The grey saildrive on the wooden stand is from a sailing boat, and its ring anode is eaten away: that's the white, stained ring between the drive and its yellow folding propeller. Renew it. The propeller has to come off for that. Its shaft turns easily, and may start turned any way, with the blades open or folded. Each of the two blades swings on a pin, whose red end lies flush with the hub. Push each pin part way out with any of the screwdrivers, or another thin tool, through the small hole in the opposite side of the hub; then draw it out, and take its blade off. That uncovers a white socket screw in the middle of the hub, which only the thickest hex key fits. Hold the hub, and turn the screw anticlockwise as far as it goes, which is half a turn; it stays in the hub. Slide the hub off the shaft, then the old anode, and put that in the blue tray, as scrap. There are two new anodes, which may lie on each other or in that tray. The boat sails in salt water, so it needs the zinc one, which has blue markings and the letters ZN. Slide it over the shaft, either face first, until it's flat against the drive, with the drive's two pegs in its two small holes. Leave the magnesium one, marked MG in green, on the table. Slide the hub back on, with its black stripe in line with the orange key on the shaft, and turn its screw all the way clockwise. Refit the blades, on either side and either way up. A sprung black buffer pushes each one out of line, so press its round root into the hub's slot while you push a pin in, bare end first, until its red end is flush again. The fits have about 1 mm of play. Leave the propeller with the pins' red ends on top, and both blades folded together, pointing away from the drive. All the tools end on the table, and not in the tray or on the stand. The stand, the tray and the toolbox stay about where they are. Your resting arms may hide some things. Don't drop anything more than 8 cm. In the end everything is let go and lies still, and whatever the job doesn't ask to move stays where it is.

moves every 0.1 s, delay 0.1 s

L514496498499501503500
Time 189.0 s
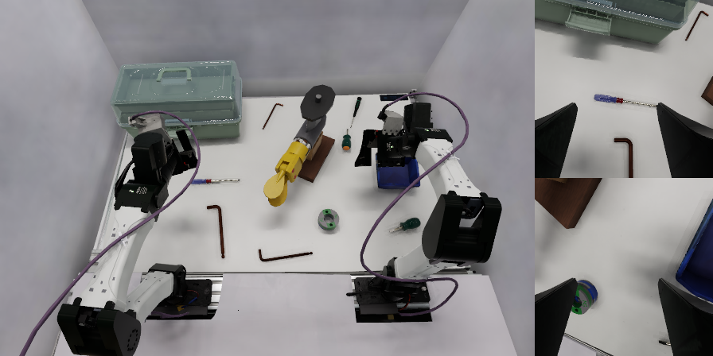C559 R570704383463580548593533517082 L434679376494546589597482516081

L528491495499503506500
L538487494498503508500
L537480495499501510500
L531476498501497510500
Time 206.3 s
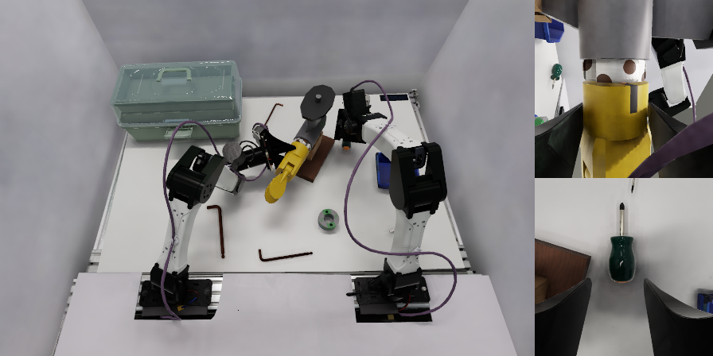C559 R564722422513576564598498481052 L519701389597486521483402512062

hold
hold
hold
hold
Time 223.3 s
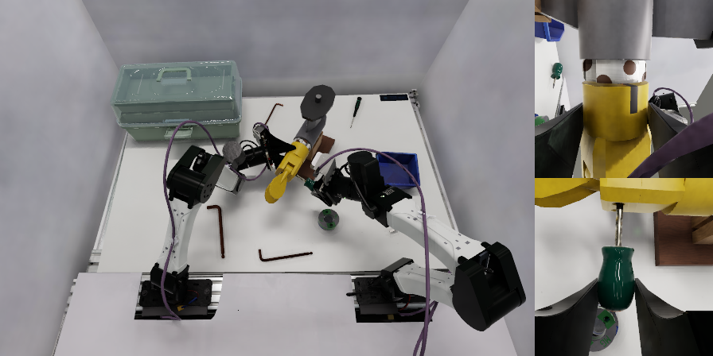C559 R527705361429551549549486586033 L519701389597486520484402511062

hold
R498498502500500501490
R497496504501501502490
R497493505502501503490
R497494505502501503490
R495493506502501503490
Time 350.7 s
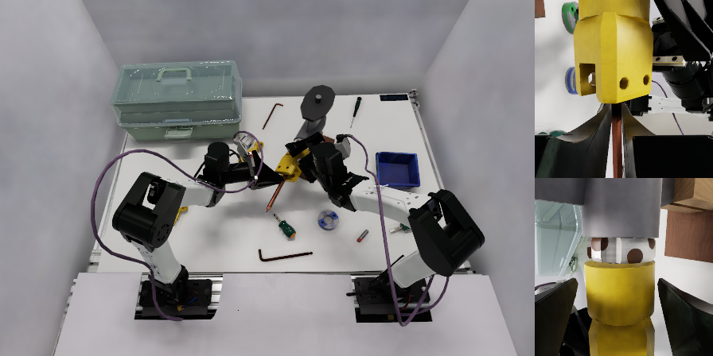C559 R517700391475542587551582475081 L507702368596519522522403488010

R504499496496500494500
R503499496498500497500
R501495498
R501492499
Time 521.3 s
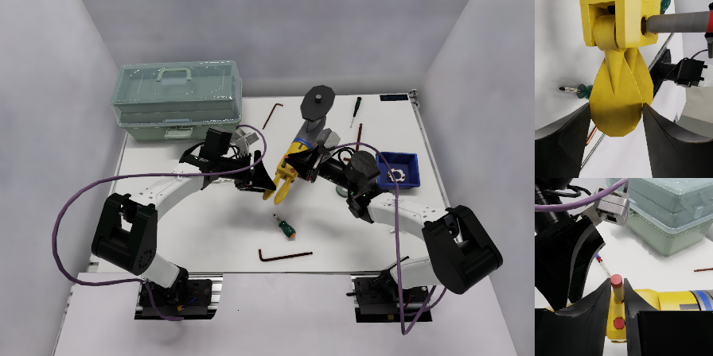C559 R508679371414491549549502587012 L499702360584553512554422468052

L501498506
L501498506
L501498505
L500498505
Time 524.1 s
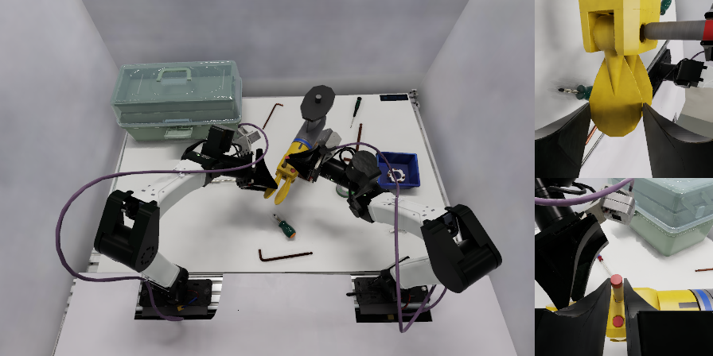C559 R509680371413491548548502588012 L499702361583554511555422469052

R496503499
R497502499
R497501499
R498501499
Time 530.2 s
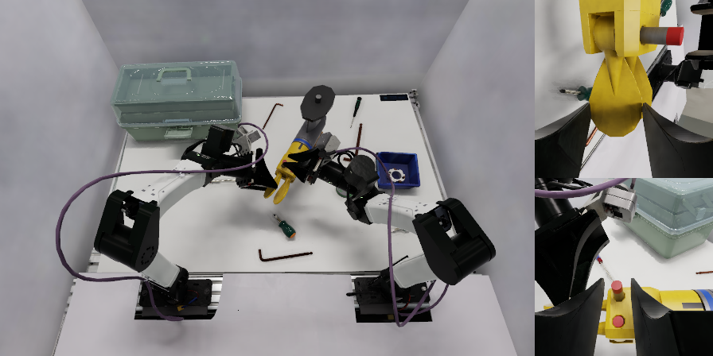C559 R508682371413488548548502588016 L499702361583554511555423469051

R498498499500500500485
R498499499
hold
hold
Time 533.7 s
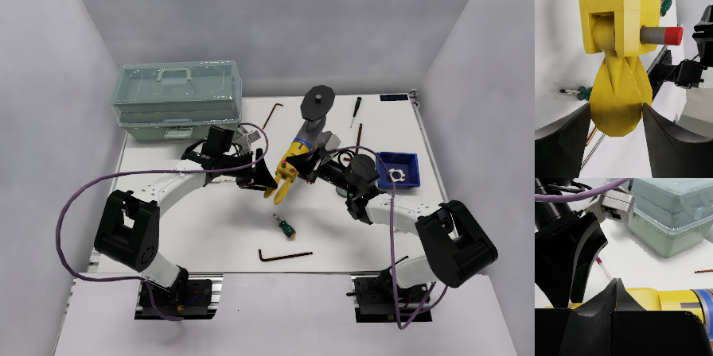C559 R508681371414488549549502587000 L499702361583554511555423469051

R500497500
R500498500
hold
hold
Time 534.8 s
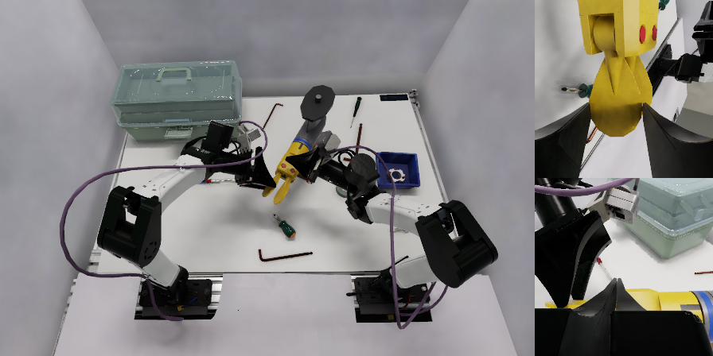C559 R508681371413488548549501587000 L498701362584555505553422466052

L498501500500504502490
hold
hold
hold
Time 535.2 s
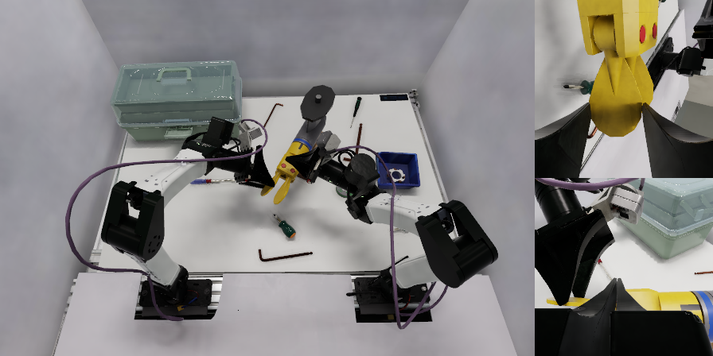C559 R508681371413488548549501587000 L498701362583555503553423465051

hold
hold
hold
hold
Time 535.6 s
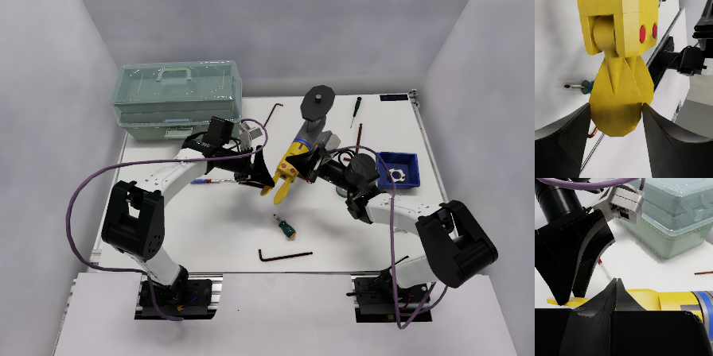C559 R508681371413488548549501587000 L497701362583556503553423464051

L501502497
L501503494501499500490
R510492495500500500540 L503503493501495499490
R520485489500500500540 L504503493502491499490
R529481485499500500540 L503501493500489496490
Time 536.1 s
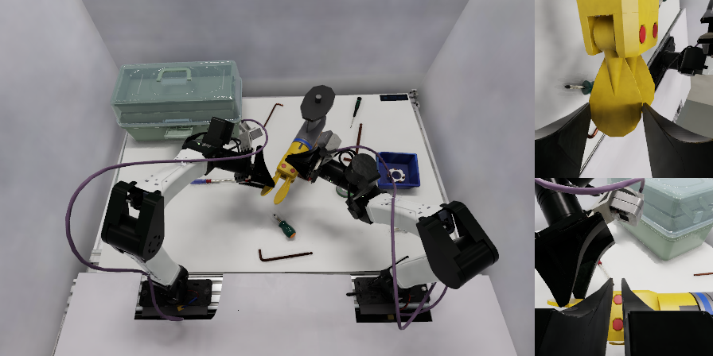C559 R510676371414485549549499587038 L498702362583555505553424463051

R531487481496499499540 L502499493498489493490
R519509485491498497540 L499503496493492490490
R508527490487497495525 L497508497489494488490
R499536496485497495500 L496507497488496486490
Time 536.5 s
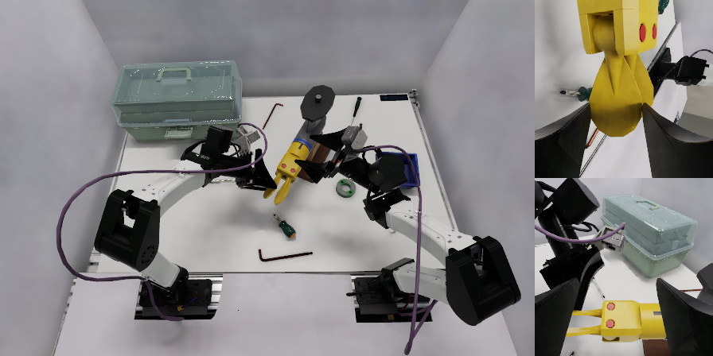C559 R519664366415478548551492586081 L499702361586550510551420468051

R499537499485498495500 L496508496487497484490
R500533499487499496500 L499504498491498489490
R500531500488499497500 L501500501494499494490
R500526500490499498500 L500500501496498497490
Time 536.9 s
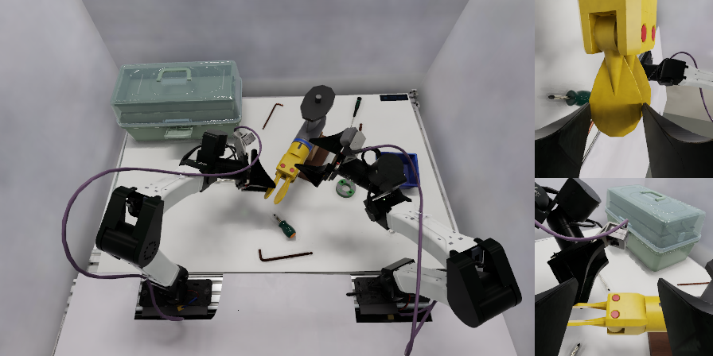C559 R518669366414483548549497587081 L499702361591541508542413474051

R500516501493500499500 L499500501497498498490
R500507501496500499500 L499500501498498498532
L499501501498499498532
L499501501498499499529
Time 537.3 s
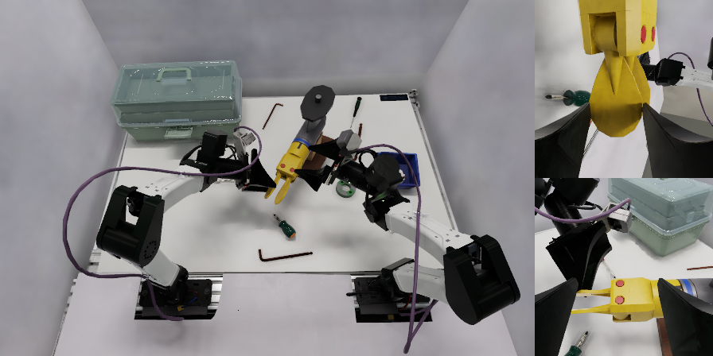C559 R518674366413489549549502587081 L500701362592539510540413472079

R500496500 L497505496494499500500
R500495500 L497509492492499501500
R500495500 L497509492492500501500
R500495500 L497509492493500502500
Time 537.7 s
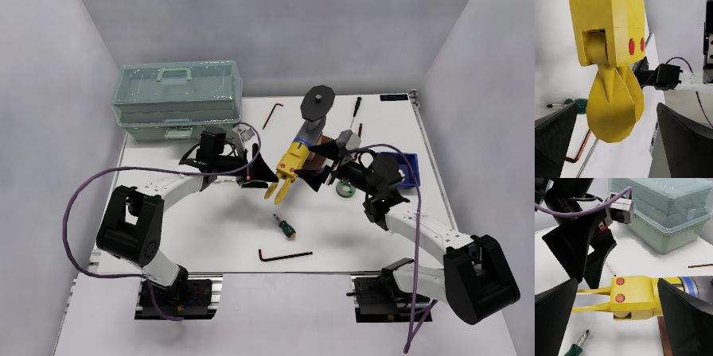C559 R518674366413489549549503587081 L500700364592538511539413472081

R500495500 L497509492494501502500
R500495500 L498508492495501501500
R500495500 L498506493496501501500
R500495500 L499505494
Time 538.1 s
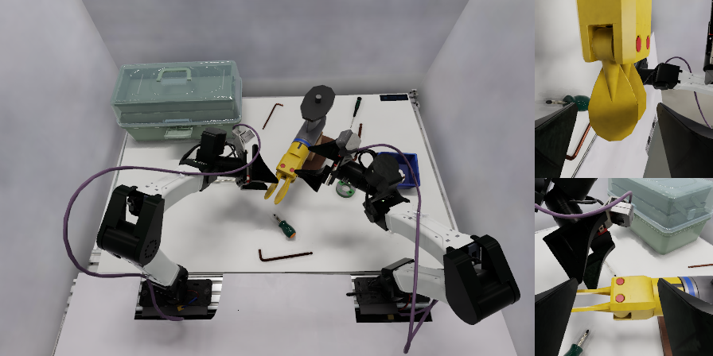C559 R518674366413489549549503587081 L499701362591539510541412475081

R500496500 L499495497501501499500
R500496500 L499487500505502498500
R500496500 L491482500505502498500
R500496500 L483479499506501499500
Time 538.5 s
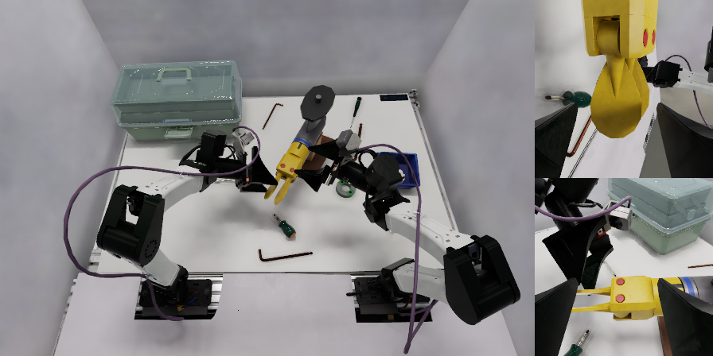C559 R518674366413489549549503587081 L498702362591540508541411478081

R500497501 L475480497504501499500
R499497501 L474480496504501500500
R499498501 L480482495503502499500
R499498501 L485482496504503499500
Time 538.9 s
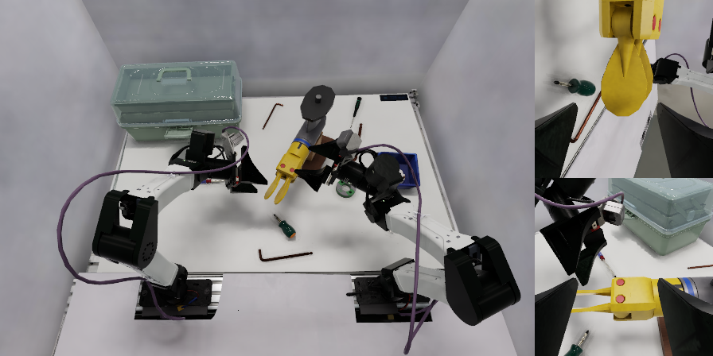C559 R518673366414489549549502587081 L490702361590542509543411482081

R499498501 L489478497506503499500
R499498501 L490475499508503498500
L491474500509503498500
L492474500509503498500
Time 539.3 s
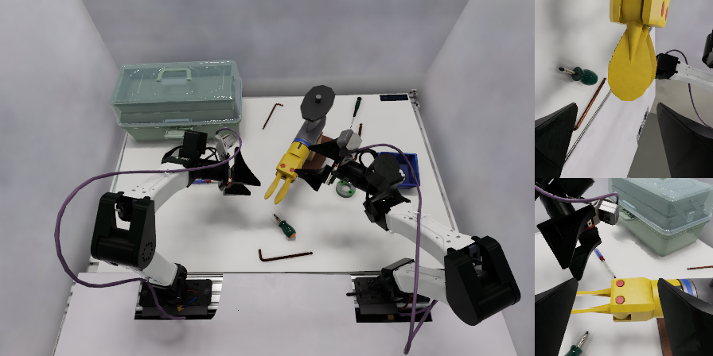C559 R518673366414488549549502587081 L486701360590542508543411484081

L493476500508503498500
L493476500508503498500
L493476500508503498500
L496477501509503498500
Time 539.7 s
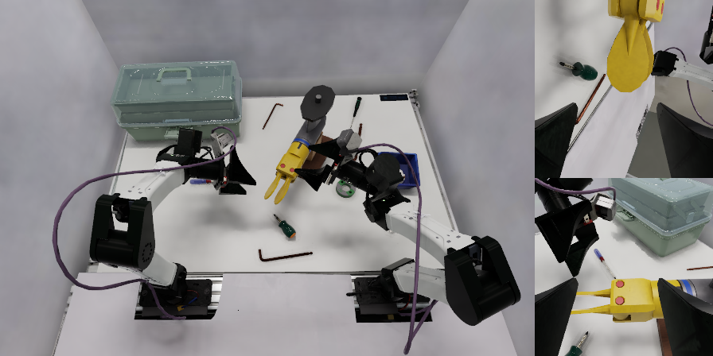C559 R518673366414488549549502587081 L483699359590542508543411485081

L499479501509503498500
L501480500509503498500
L501481501509502498500
L501480502509502498500
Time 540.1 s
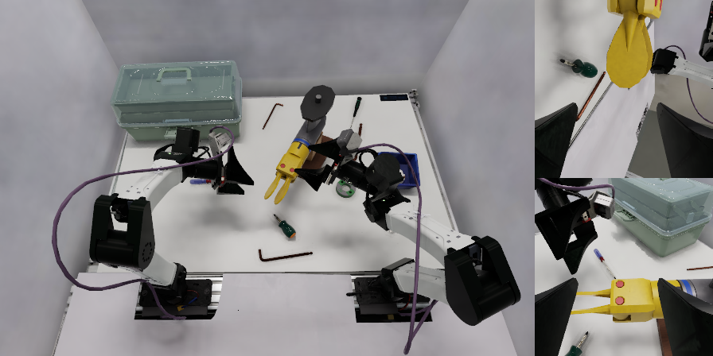C559 R518673366414488549549502587081 L483699359590542507543411484081

L501481502509502498500
L501483503508502498500
L501489502505501499500
L501496501
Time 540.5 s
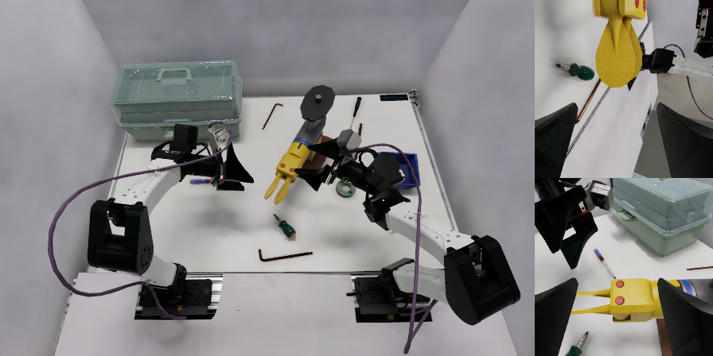C559 R518673366414488549549502587081 L483693360591540509541412476081

hold
hold
hold
hold
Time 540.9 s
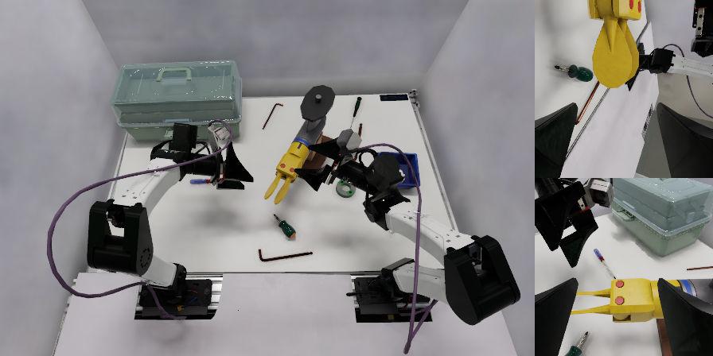C559 R518673366414488549549502587081 L483693360591540509541412476081

hold
hold
hold
hold
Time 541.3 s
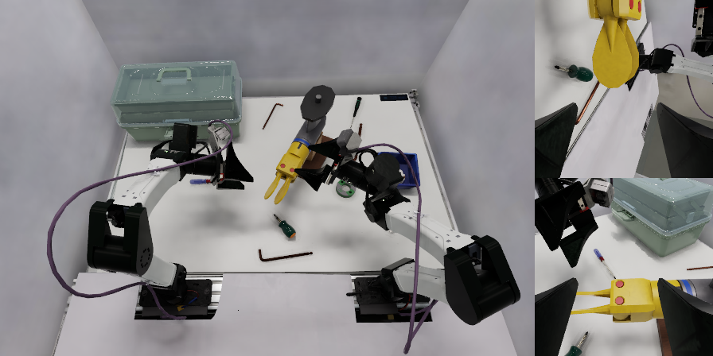C559 R518673366414488549549502587081 L483693360591540509541412476081

hold
hold
hold
hold
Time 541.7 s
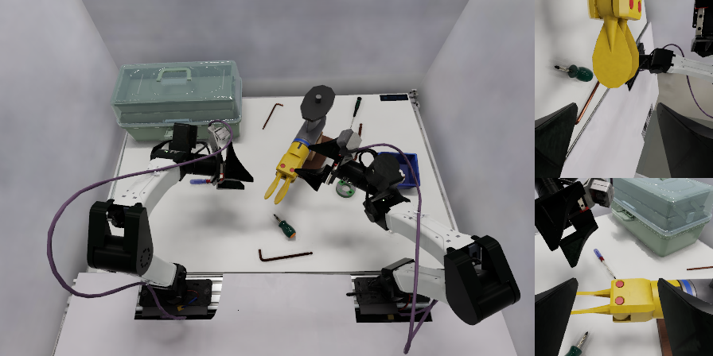C559 R518673366414488549549502587081 L483693360591540509541412476081

done
